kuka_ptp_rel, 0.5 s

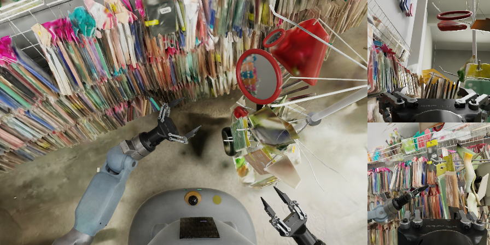R joints -143 78 63 128 51 30 -60, 158 -219 670, 82 57 0, 57 -81 -17, 51. L joints 64 -60 -8 -102 -43 -21 41, 414 -8 679, 44 -81 37, -89 -45 8, 103. Camera 187 30 1536, 22 -1 -98, -3 -100 0

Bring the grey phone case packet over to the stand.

R: PTP_REL {A1 -3.09, A2 0.81, A3 -7.18, A4 4.35, A5 -4.97, A6 1.14, A7 6.52}
R: GRIP(52.3)
L: PTP_REL {A1 0.87, A2 -0.19, A3 -4.99, A4 -8.01, A5 2.31, A6 9.26, A7 -11.39}
L: GRIP(103.5)
